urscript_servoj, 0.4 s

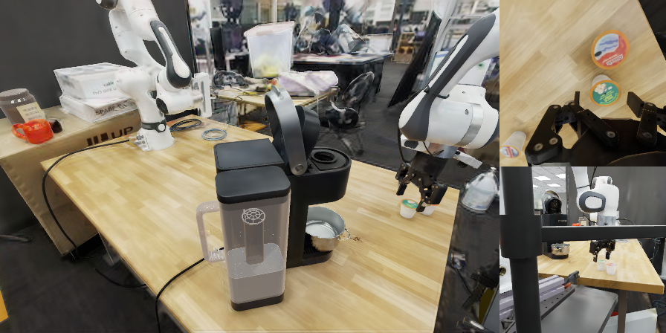R joints -3 24 -13 -142 45 163 -121, 423 -147 50, 5 11 -99, -88 48 1, 78. Camera 259 589 527, 69 -53 -50, -62 -78 -3
servoj([-0.0505, 0.4260, -0.2201, -2.4801, 0.7830, 2.8374, -2.1053])
rq_move(29)

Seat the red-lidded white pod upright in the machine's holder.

servoj([-0.0459, 0.4152, -0.2247, -2.4866, 0.7773, 2.8340, -2.0998])
rq_move(31)
